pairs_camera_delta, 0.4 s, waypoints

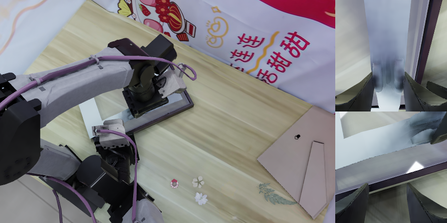R -131 76 667, -13 -69 71, 99 -14 5, 42. L -87 -5 681, 7 33 94, 41 85 -32, 32. Camera 699, 0 -31 -95

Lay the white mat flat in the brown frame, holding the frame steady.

R: position x=-1 y=+3 z=+6 rotation rx=-0.9 ry=-0.1 rz=-1.7 grip=-1 | L: position x=+5 y=+4 z=-2 rotation rx=+2.7 ry=+1.1 rz=-1.3 grip=-32
